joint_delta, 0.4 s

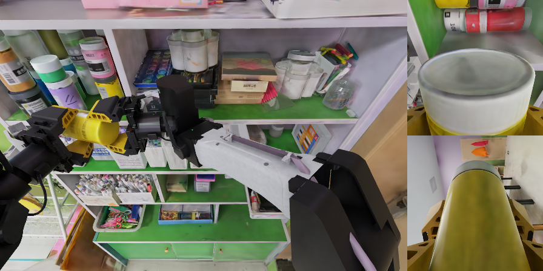R joints 39 123 102 18 -55 89, 369 231 356, -7 100 -2, -2 -3 -100, 65. L joints 21 66 39 26 37 -90, 377 281 356, 96 -26 -2, 2 1 100, 65. Camera 72 8 617, 73 0 -69, 0 -100 -1

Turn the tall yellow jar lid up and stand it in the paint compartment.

R500503502502495500491 L497500501501494501487
